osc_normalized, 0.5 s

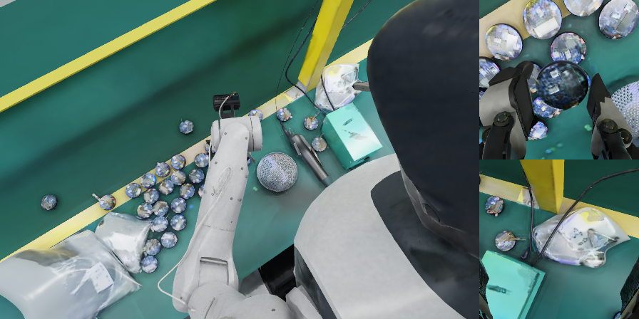R 350 -342 212, 76 22 -61, 29 -96 2, 121. L 406 32 89, 28 -14 -95, -44 -90 0, 43. Camera 102 214 1019, 26 -17 -95, -54 -84 0

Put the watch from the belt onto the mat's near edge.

[0.000, 0.000, 0.000, 0.000, 0.000, 0.000, -1.00, -0.845, 0.137, -0.037, 0.011, -0.005, -0.499, 0.48]
